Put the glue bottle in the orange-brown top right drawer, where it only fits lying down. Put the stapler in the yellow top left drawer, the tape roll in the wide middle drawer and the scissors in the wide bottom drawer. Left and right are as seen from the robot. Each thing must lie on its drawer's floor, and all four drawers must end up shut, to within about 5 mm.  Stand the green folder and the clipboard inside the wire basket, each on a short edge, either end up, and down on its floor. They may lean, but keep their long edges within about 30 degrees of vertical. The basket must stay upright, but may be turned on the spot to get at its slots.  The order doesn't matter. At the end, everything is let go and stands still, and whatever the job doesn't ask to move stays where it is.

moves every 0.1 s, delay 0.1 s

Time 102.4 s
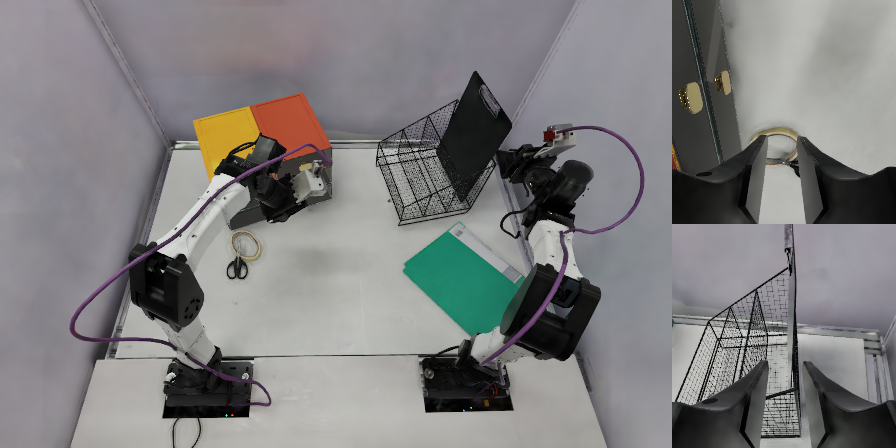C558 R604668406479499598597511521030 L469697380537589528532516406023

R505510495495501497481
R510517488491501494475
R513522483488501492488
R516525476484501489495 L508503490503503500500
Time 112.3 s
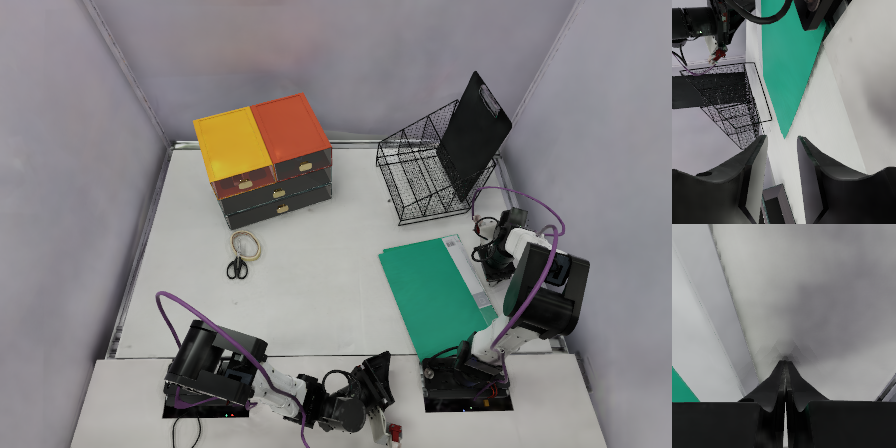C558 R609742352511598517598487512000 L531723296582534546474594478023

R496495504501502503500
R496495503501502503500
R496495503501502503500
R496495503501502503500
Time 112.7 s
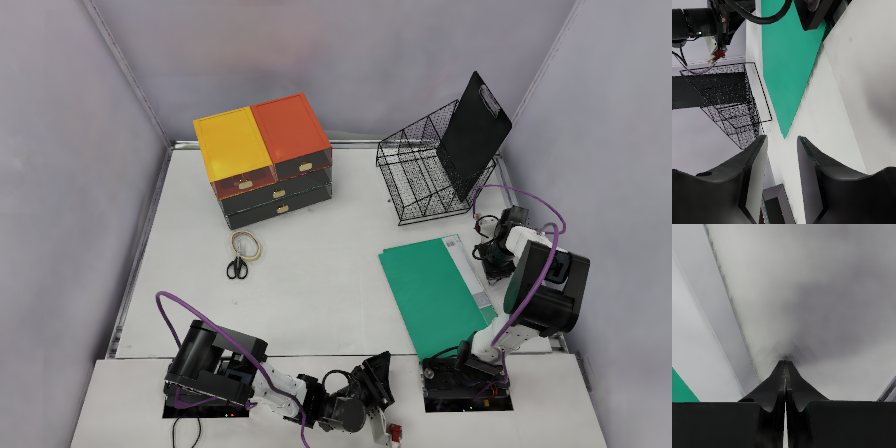C558 R609742352510598517599488511000 L531723296582534546474594478023

R497495503
R498495503
R499497502
R500498500
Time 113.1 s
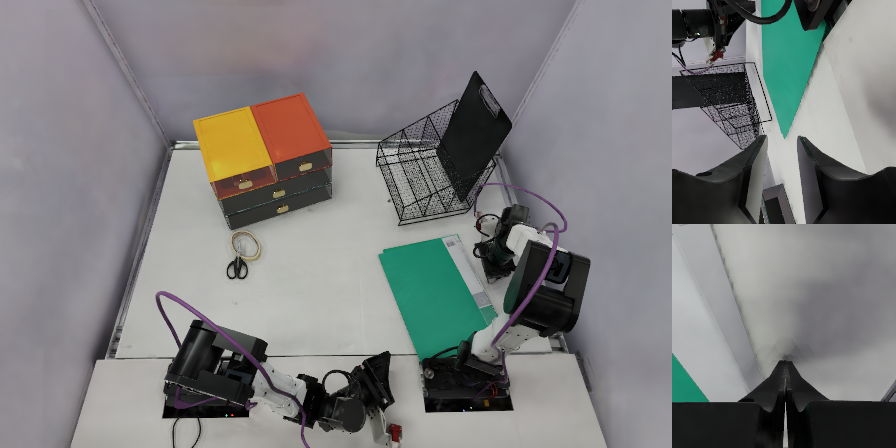C558 R608741353508598517599490510000 L531723296582534546474594478023

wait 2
R501499501
R501499501
R501499501
R501499501
R501499501
R501499501
R501499501
R501499494
R502499487
R502500474
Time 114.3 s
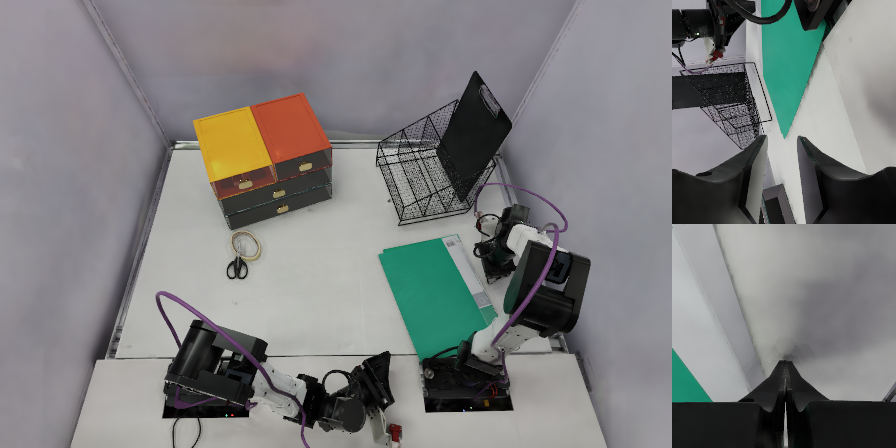C558 R608740353508598518599491509000 L531723296582534546474594478023

R500504461
R498507458498498501500
R498507464498497501500
R497507474498496501500
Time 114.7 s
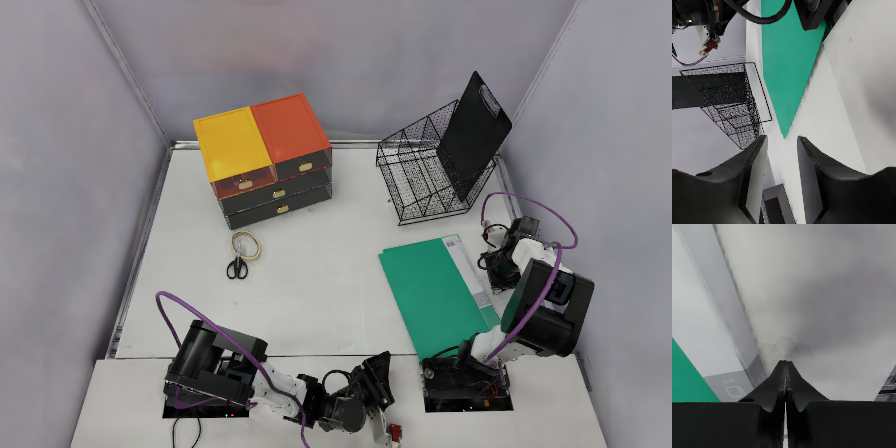C558 R610739344509598519599489506000 L531723296582534546474594478023

R495507478497496501500
R489508482497496502500
R485508485497497502500
R477508485497498502500
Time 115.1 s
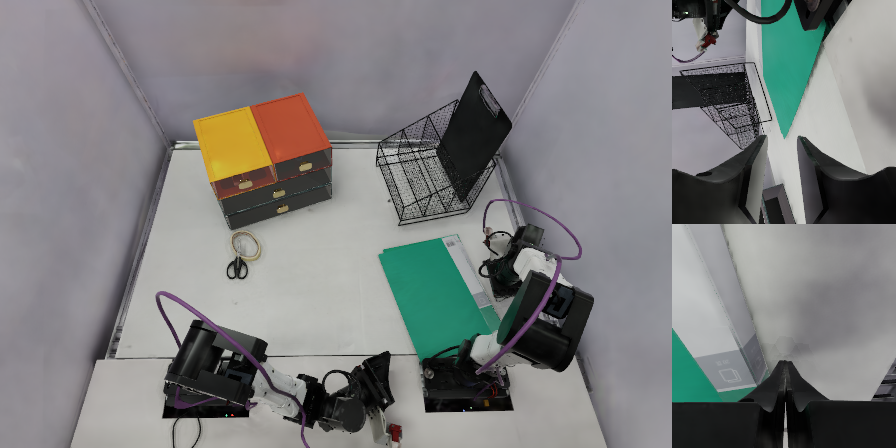C558 R610739340510598520599488507000 L531723296582534546474594478023

R470508485497500502500
R459508483497502502500
R454508481497504502500
R448510477495507504500
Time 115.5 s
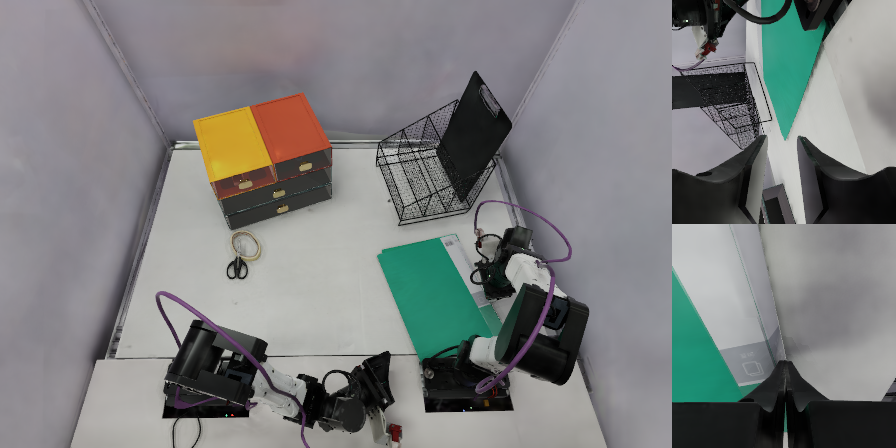C558 R604738340513596524599485509000 L531723296582534546474594478023

R443514470492509506500
R447513471492510505500
R451511473493511503500
R455510474494512501500
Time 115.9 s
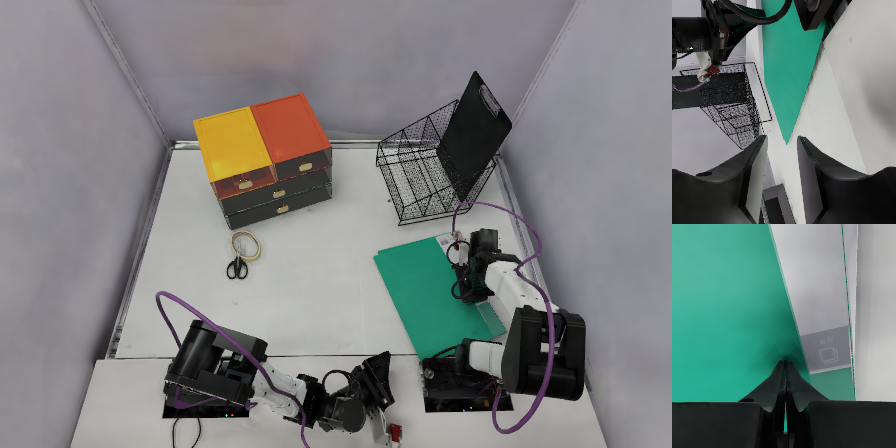C558 R587738337508597524599490508000 L531723296582534546474594478023

R458509476494513499500
R460509477495513498500
R461508478496513498500
R463508480496514497500
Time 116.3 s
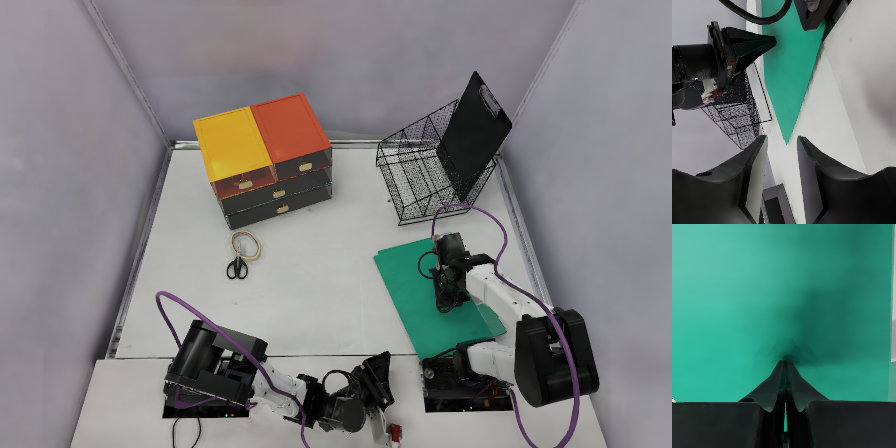C558 R571739333506597522600493503000 L531723296582534546474594478023

R464508483496514496500
R469506487497513496500
R472503492499512496500
R480502495500511496500
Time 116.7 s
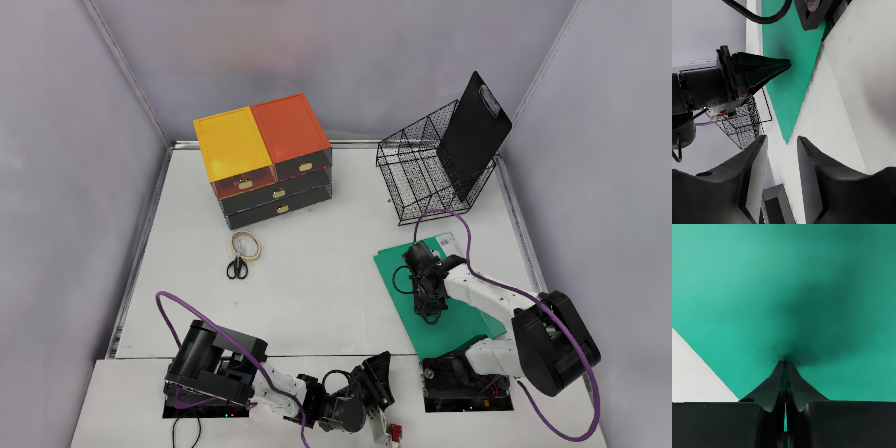C558 R558740329507598519600494497000 L531723296582534546474594478023

R486503495499509495500
R495504496499507495500
R501504496499505495500
R508494496499503495500
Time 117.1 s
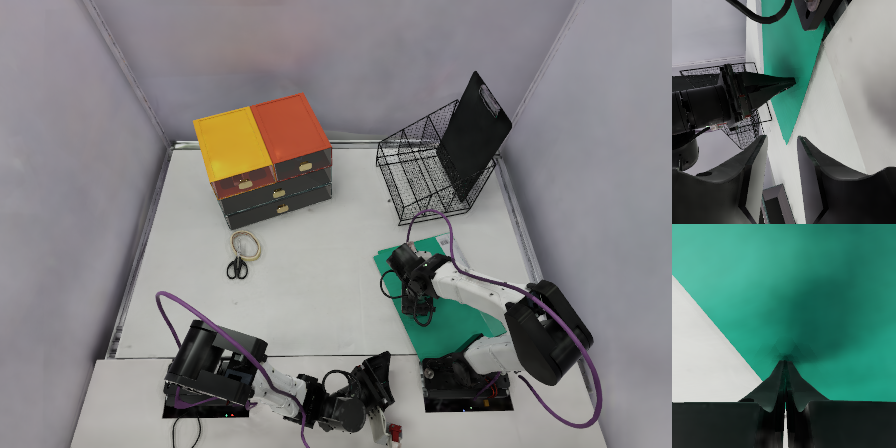C558 R552740328507598519599494491000 L531723296582534546474594478023

R511484496499501494500
R515467495499500494500
R518453495500500495500
R518464494499500495500
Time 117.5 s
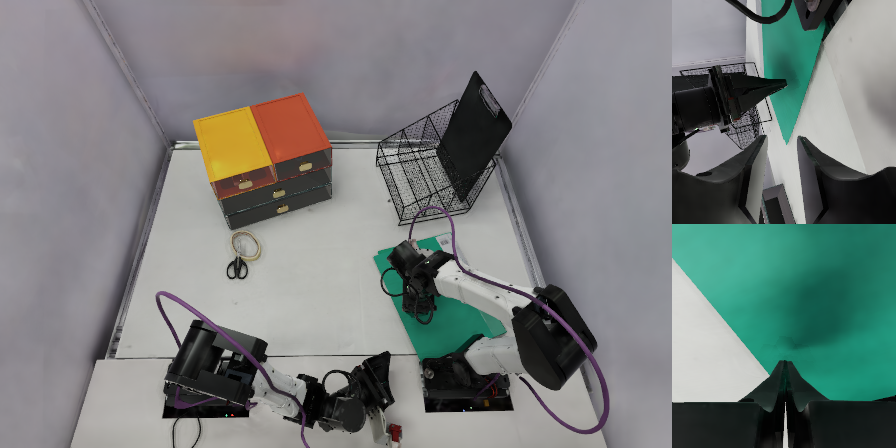C558 R552736328508598519599494488000 L531723296582534546474594478023

R519481491497499493500
R517499488494498491500
R515505489494498491500
R511505494496498493500
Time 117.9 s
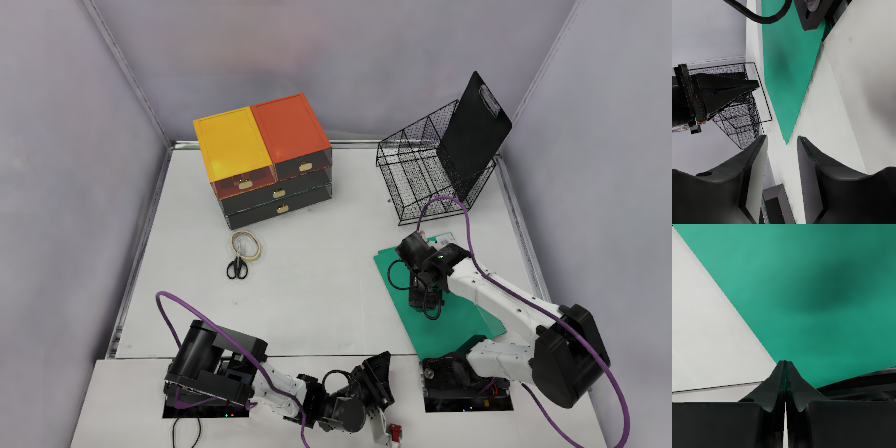C558 R553726328507598521599496487000 L531723296582534546474594478023

R510505496497498493500
R508504497498499494500
R506503498499499496500
R503502499
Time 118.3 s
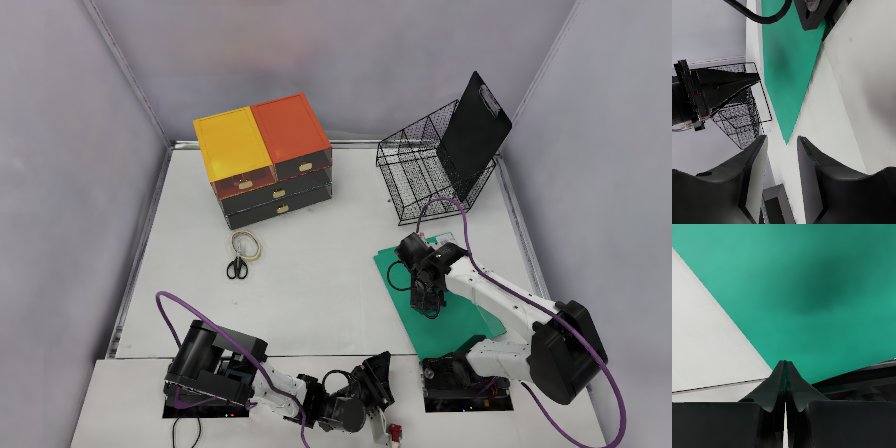C558 R556727327511598518599491488000 L531723296582534546474594478023

hold
hold
hold
hold
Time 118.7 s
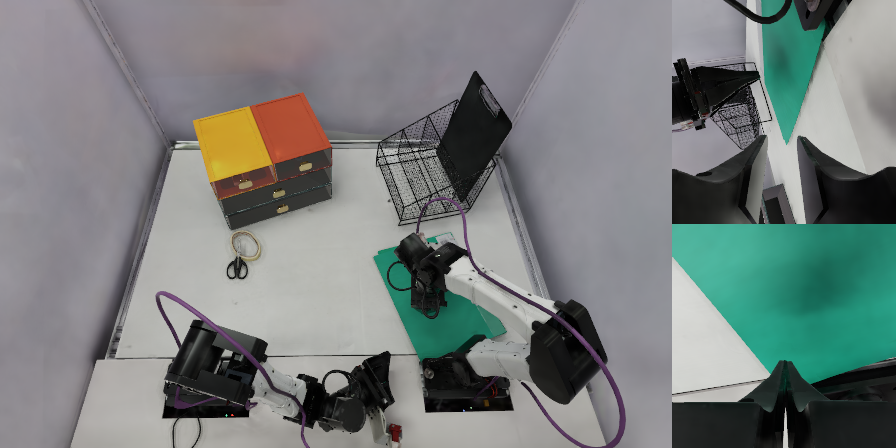C558 R556727327513597518599489488000 L531723296582534546474594478023

R491503510498494501500
R481505521497487501500
R471507532496481502500
R461504543498478506500
R463500540500481508500
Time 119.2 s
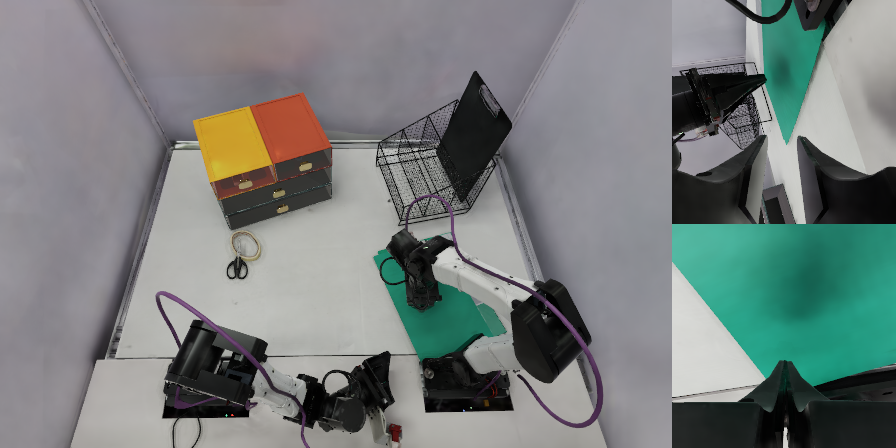C558 R554730331515598513599485500000 L531723296582534546474594478023

R462500539500480509500
R462501537498479508500
R465501533498481508500
R464502535498480508500
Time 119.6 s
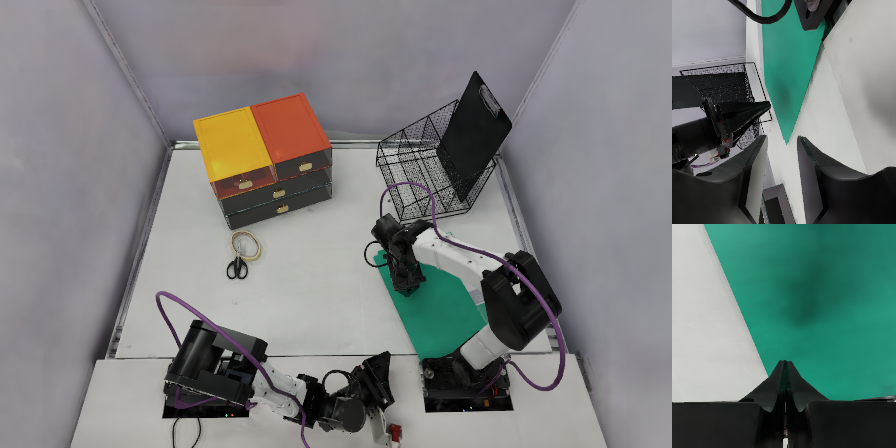C558 R546731342510599512598488518000 L531723296582534546474594478023

R464501535497479508500
R466500532498481507500
R464501533497480507500
R465502531496479507500
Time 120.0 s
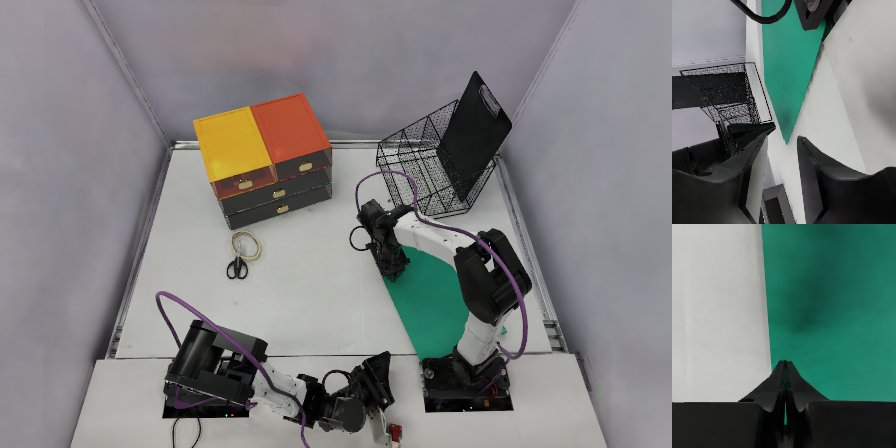C558 R539733351506599511594491534000 L531723296582534546474594478023

R468501528496480506500
R468503526495480506500
R471504522494480505500
R475508516495484505500
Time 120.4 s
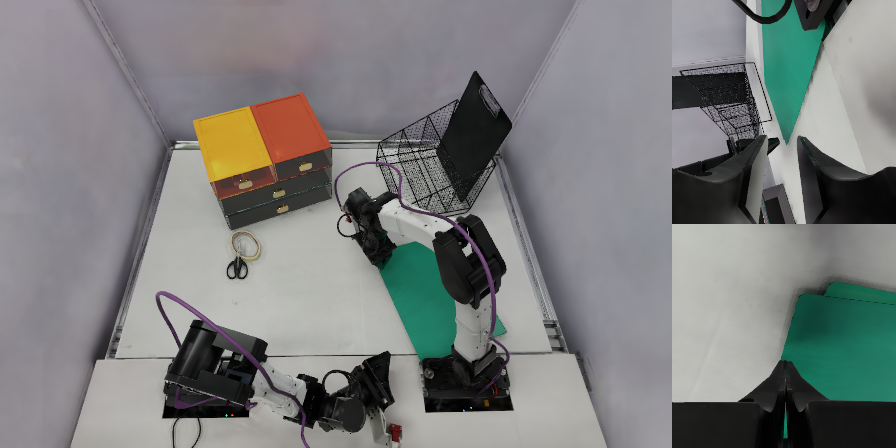C558 R530735362501600508586495551000 L531723296582534546474594478023

R480513510496488505500
R487515501497492504500
R488515501498495505500
R488514501500497505500
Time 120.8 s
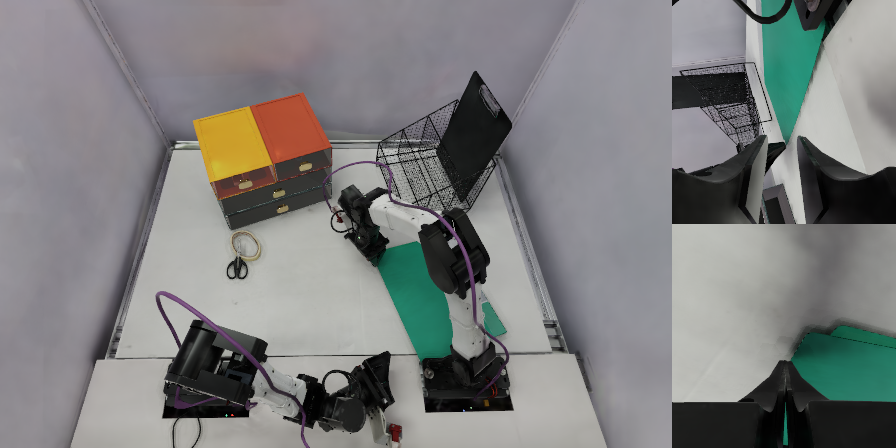C558 R528739365501600504580497560000 L531723296582534546474594478023

R488513501500498505500
R490511499499499504500
R490508498499499504500
R495506498499499504500
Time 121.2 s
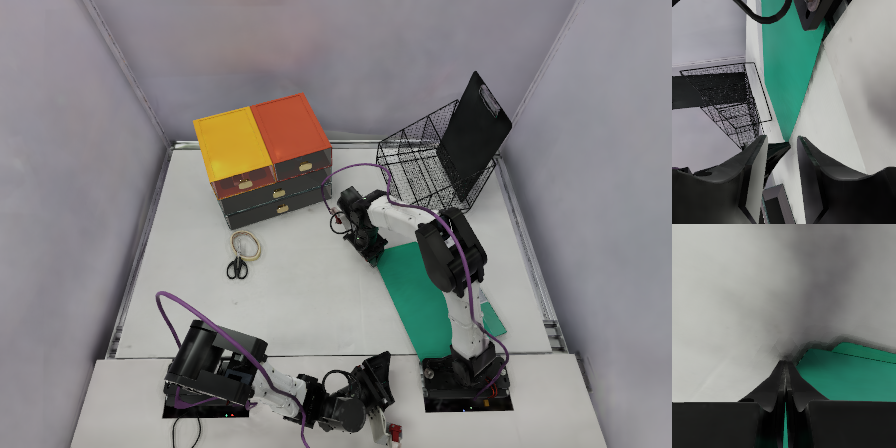C558 R527742366500600505579497561000 L531723296582534546474594478023

R499504500499499504500
R506503502499499504500
R511502504499499504500
R518502506499499504500
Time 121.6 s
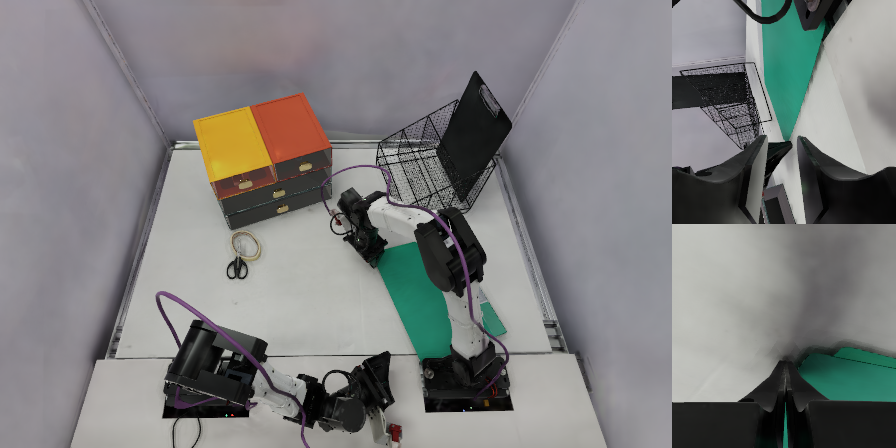C558 R527743366500600504578498562000 L531723296582534546474594478023

R525502509499500503500
R529502510
R530502509
R529502508
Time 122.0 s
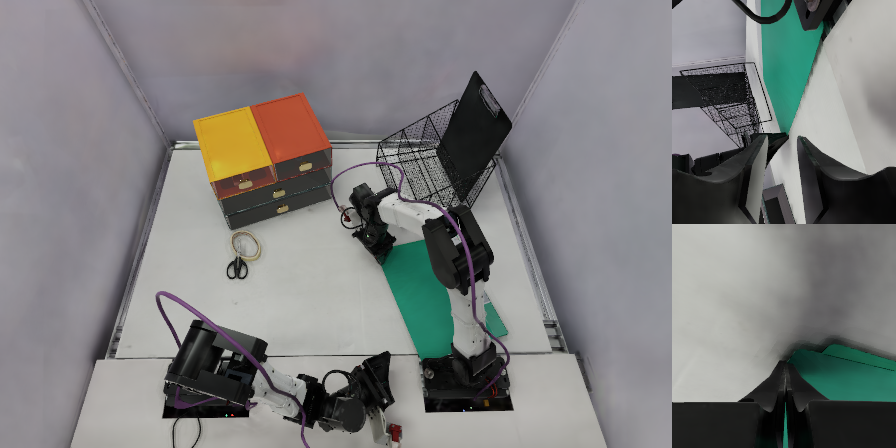C558 R533743369497600503579500561000 L531723296582534546474594478023

R527502507
R522502506
R519502504
R513502502
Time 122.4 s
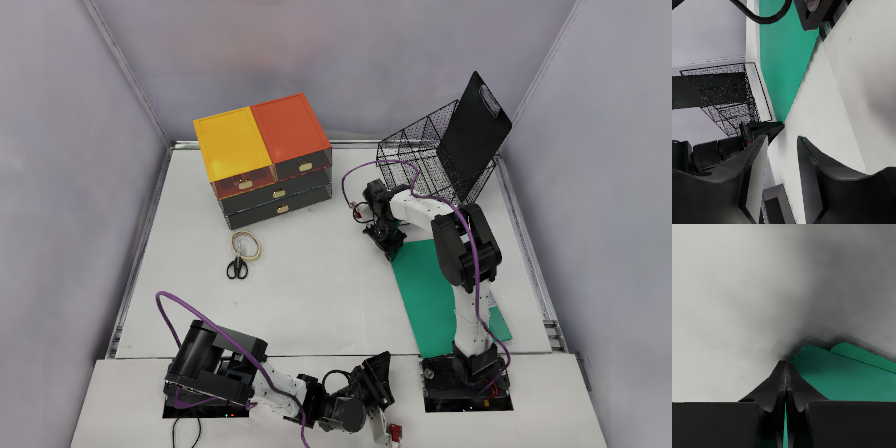C558 R540743371497600503579501561000 L531723296582534546474594478023

R510502501
R507493500
R506484499
R506471499
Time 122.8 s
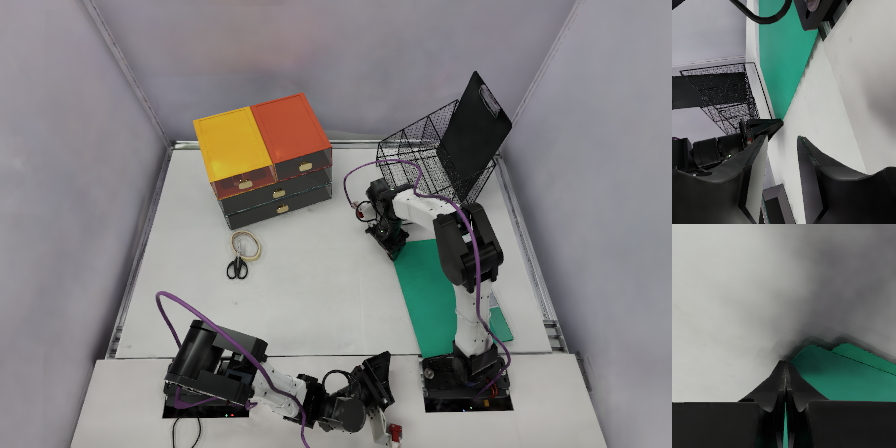C558 R542743371497600503578501562000 L531723296582534546474594478023

R504458500
R501459503502500502500
R499464506504500504500
R498475505504500504500
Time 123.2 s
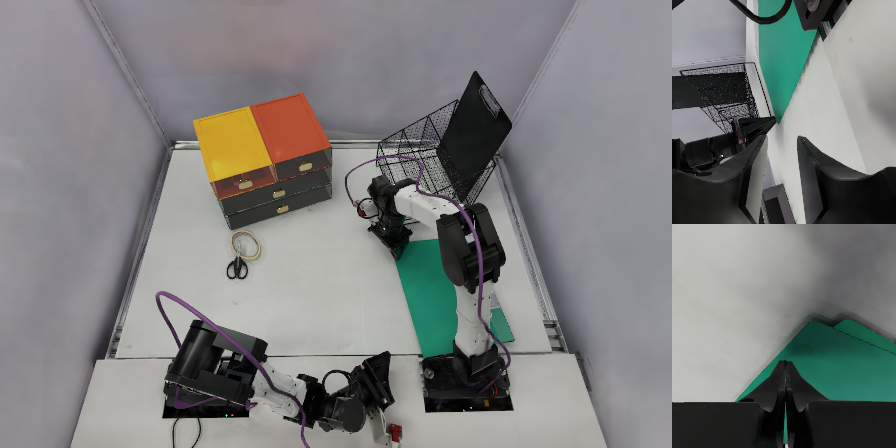C558 R543737370499600501578500563000 L531723296582534546474594478023

R498482503503501504500
R497485503503501503500
R497485505503501504500
R496486505504501504500
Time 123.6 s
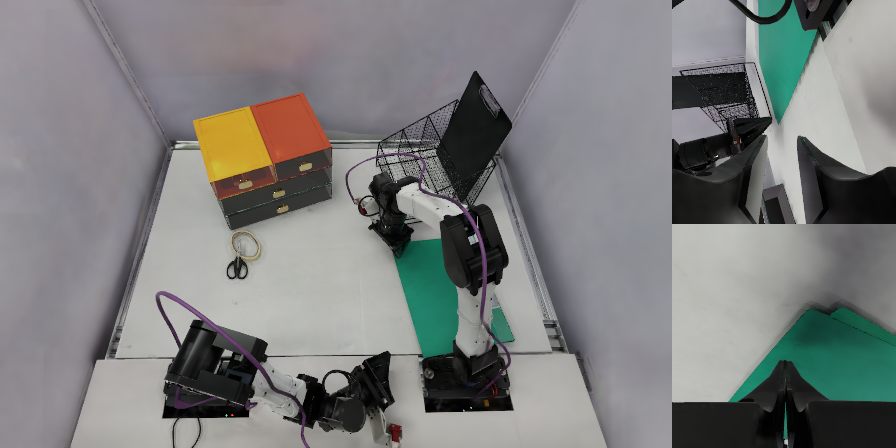C558 R544736370499600500578500563000 L531723296582534546474594478023

R496488505503501504500
R496493504502500503500
R496498502
R498502499
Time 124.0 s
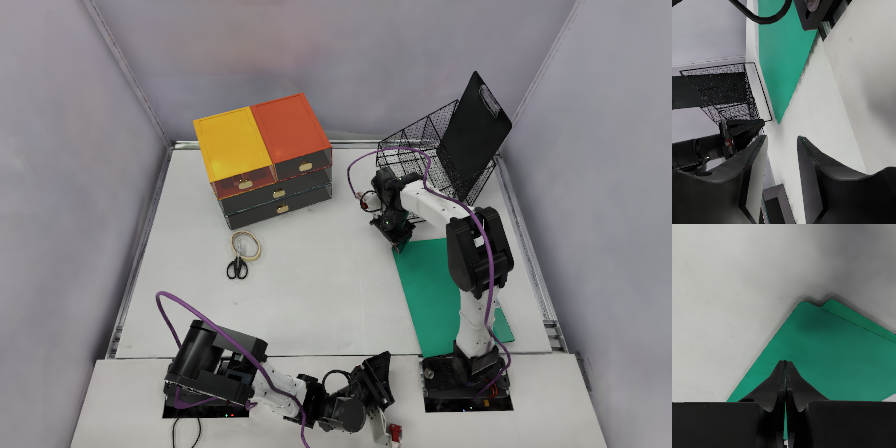C558 R544731372497600504578499562000 L531723296582534546474594478023

R499504498
R500504498
R500504498
R501504499
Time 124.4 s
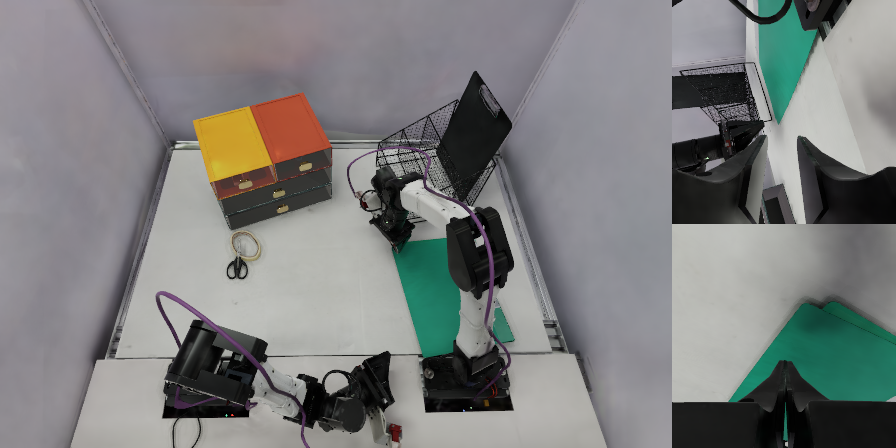C558 R543731372496600504578501562000 L531723296582534546474594478023

R501503499
R501503499
R501503499
R501503499
R497510496502494503500
R494516493506488506500
R491522491508482509500
R487517494512479513500
R481509503516479515500
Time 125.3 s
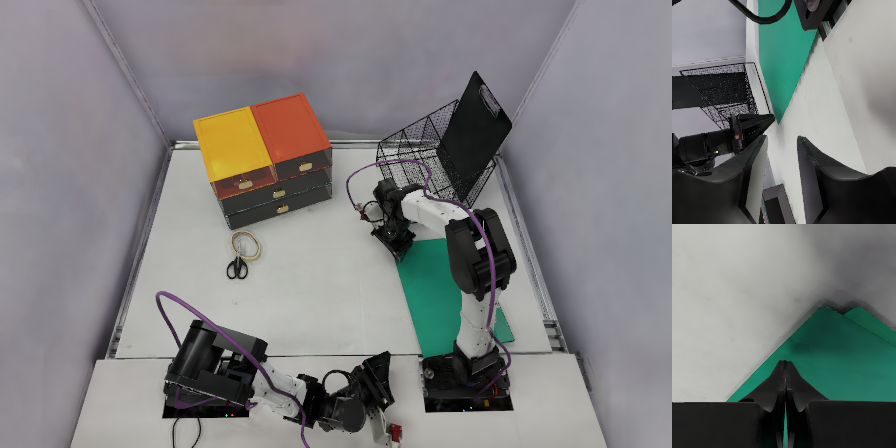C558 R544738367493600502572504569000 L531723296582534546474594478023

R478507507517479516500
R479505508515482514500
R480505507513484512500
R484501507510489509500
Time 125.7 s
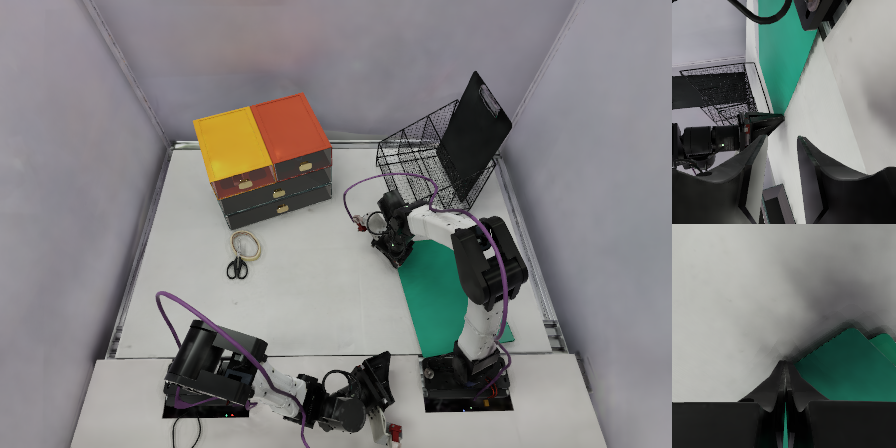C558 R542742365481598509560504580000 L531723296582534546474594478023

R486501507508493507500
R491501509506495505500
R496501510505497504500
R505502512503497504500
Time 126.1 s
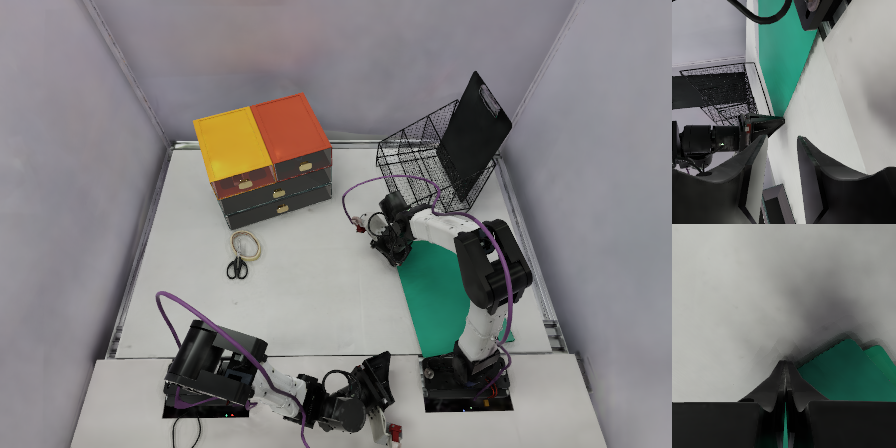C558 R541742367476596513554502584000 L531723296582534546474594478023

R512502514502498503500
R518502517502499502500
R518502518
R513502516
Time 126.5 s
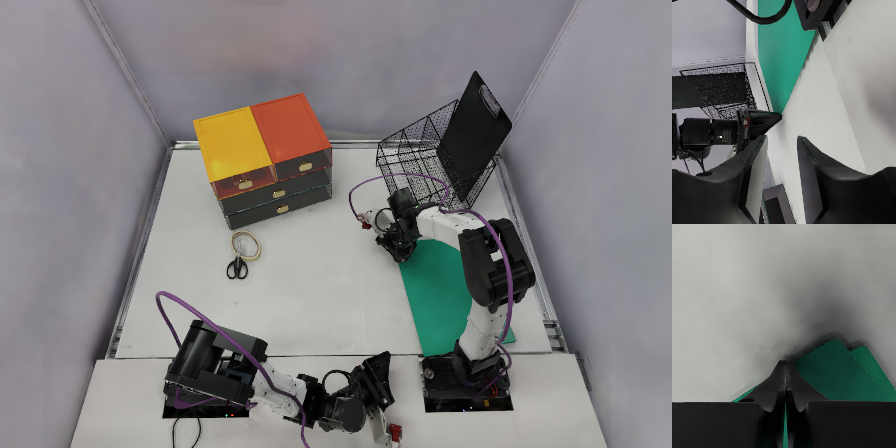C558 R545742370474595515554501584000 L531723296582534546474594478023

R510502515
R505502510
R502502506
R499493500
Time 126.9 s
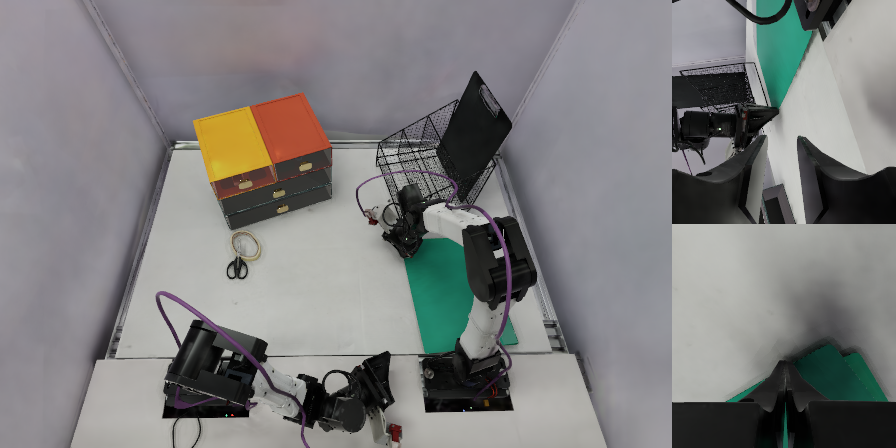C558 R549742373474595516553500585000 L531723296582534546474594478023

R499484497
R503472491499501501500
R506460487500503501500
R516458483500507501500
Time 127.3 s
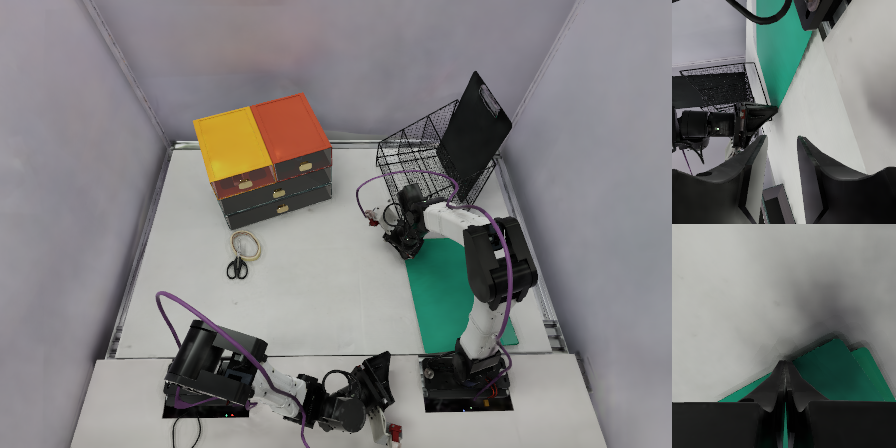C558 R550740371475596513553503585000 L531723296582534546474594478023

R525461480500511502500
R527473481499512502500
R532486475496515501500
R534495470493516501500
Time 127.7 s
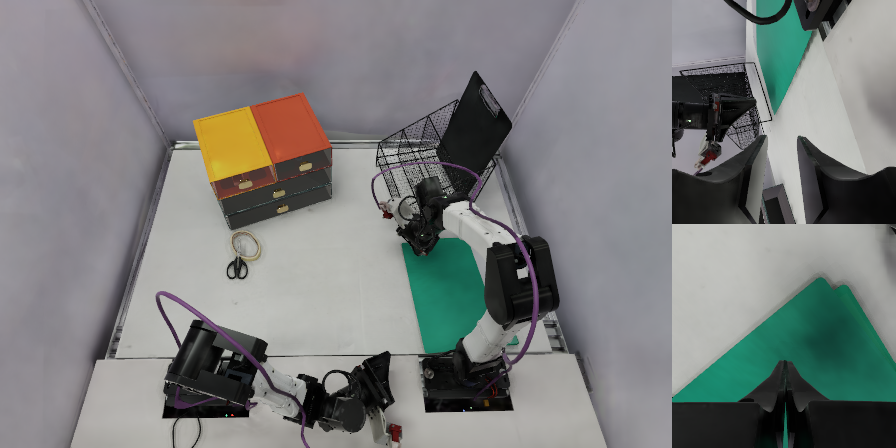C558 R557728368475595518560500580000 L531723296582534546474594478023

R535498469492516501500
R537497472493518501500
R537496474495518501500
R534497475495517501500
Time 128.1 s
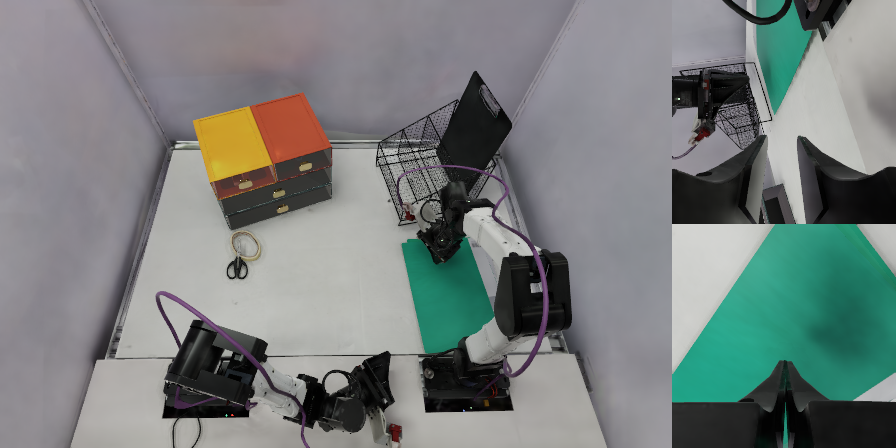C558 R569727361478596517573504569000 L531723296582534546474594478023

R535499475495517501500
R536500477495517501500
R534501478495516501500
R535503479495516501500
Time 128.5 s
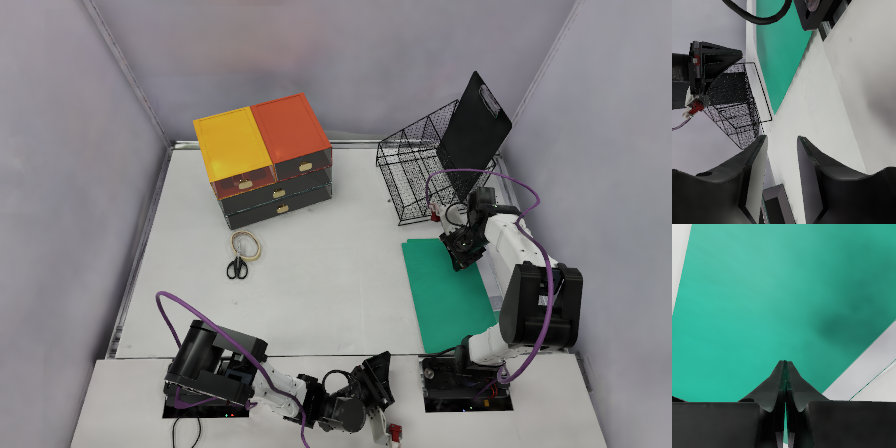C558 R582726355481597517584507553000 L531723296582534546474594478023

R536504480495516500500
R533504481496514500500
R535506482496514500500
R537508482495514499500
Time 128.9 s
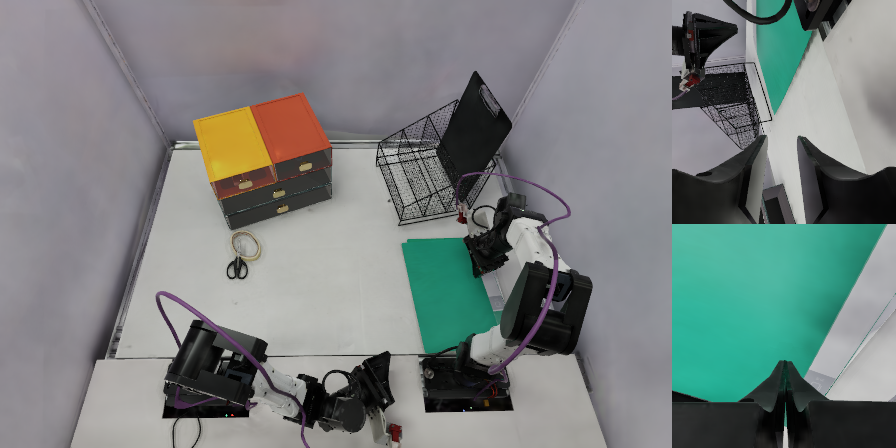C558 R594726351484597518593509536000 L531723296582534546474594478023

R535510484495513499500
R535513485494514499500
R532514487494513499500
R531512490495512499500
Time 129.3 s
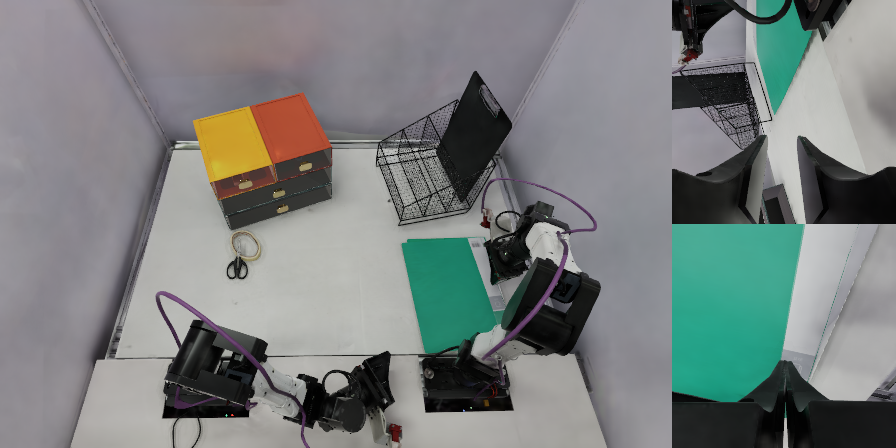C558 R604728347487598517597509523000 L531723296582534546474594478023

R528509495497510498500
R525507499499507497500
R522505503500506497500
R520504504500505497500
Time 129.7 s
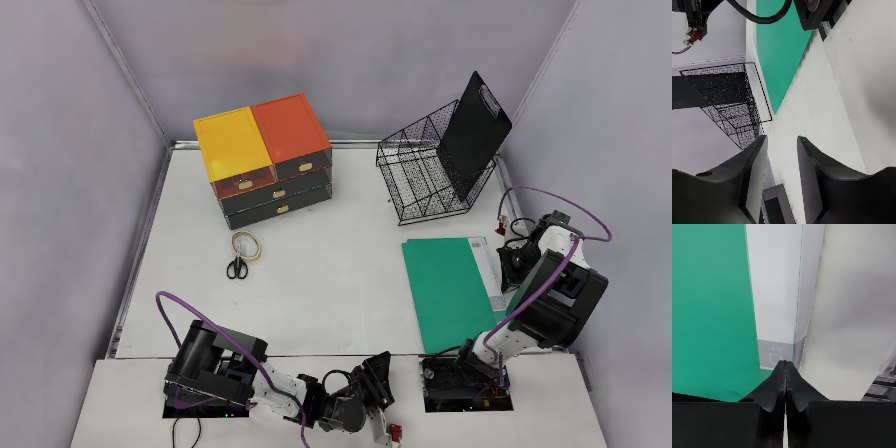C558 R611731342488598513599511510000 L531723296582534546474594478023

R518504504500504497500
R517504504500504497500
R516503503500504497500
R516503503500504497500
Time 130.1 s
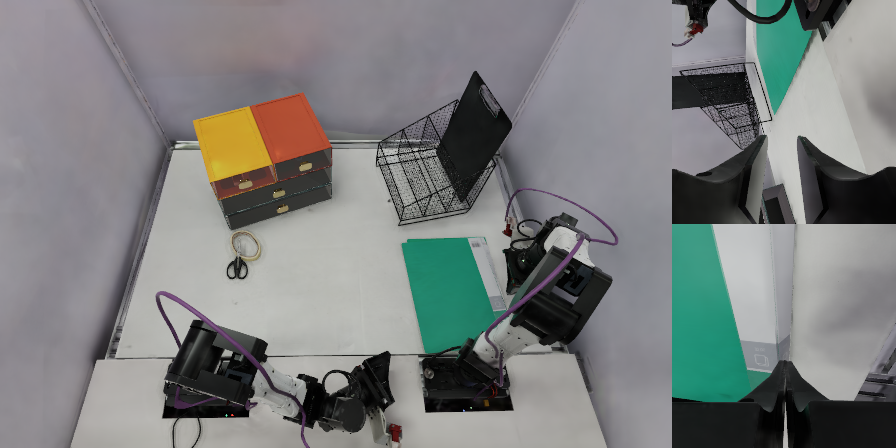C558 R616733342489599513599510504000 L531723296582534546474594478023

R515503504501504497500
R512503504501503497500
R510502504
R507501505
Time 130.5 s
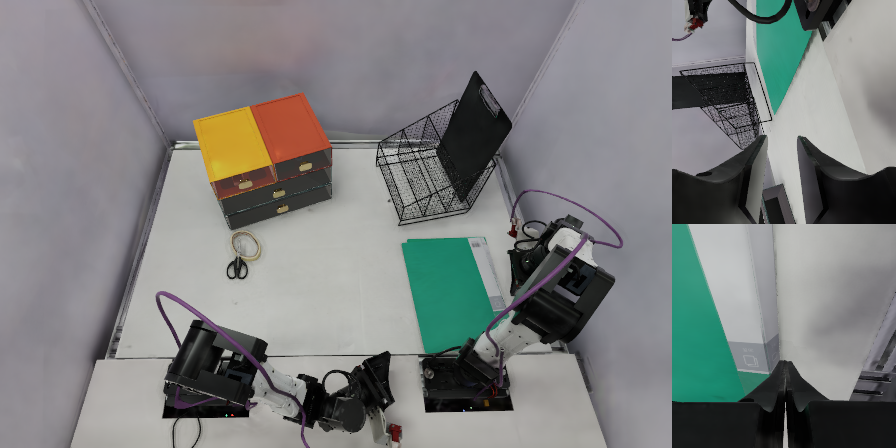C558 R618733341490599514600510502000 L531723296582534546474594478023

R506501504
R506501504
R506501504
R506501504
R504500503
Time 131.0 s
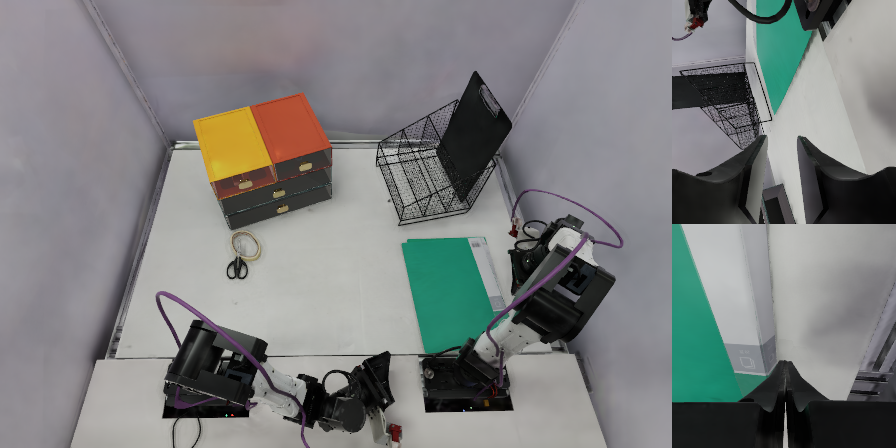C558 R619733342491599514600509501000 L531723296582534546474594478023

R502500502
hold
hold
hold
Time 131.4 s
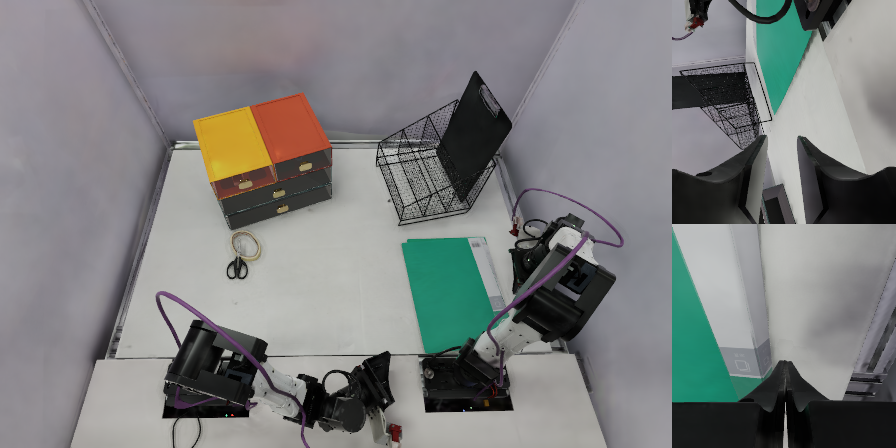C558 R620734342493599514600507501000 L531723296582534546474594478023

hold
R499506502
R498512505
R497518507
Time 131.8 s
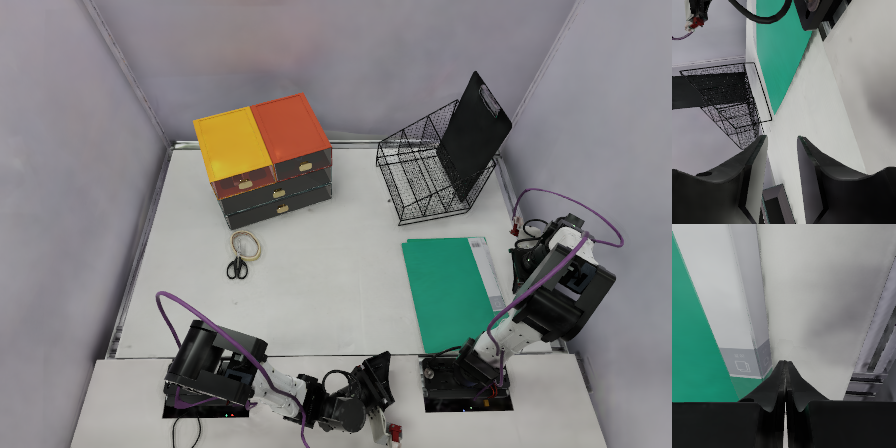C558 R620734343493599514600507500000 L531723296582534546474594478023

R495521507
R494519505
R491517502
R487514498
